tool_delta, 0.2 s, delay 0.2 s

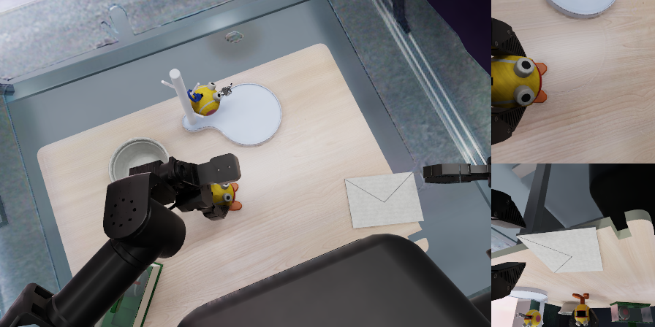R 439 870 196, -87 49 7, -49 -87 3, 46. L -57 843 142, 30 95 8, 18 2 -98, 56. Camera 904, 0 97 25, 100 0 0

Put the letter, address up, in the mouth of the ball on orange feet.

R502498500501500501499 L499503503499500500484
